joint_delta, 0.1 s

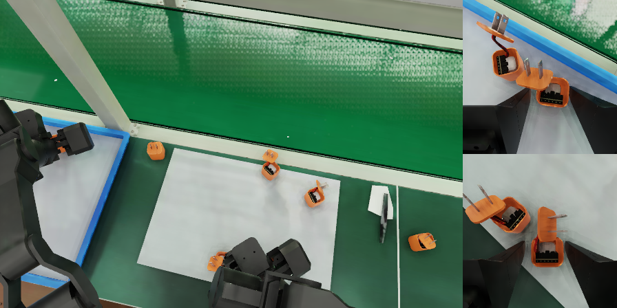R joints 67 136 111 -49 16 43, 244 153 22, 36 14 -92, 38 -93 0, 53. L joints 25 147 128 -38 6 10, 575 555 29, 55 13 -82, 23 -97 0, 51. Camera 218 196 681, 39 -6 -92, -15 -99 0

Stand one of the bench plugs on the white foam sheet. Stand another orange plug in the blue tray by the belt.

R502488504483500503498 L502462456507501503502
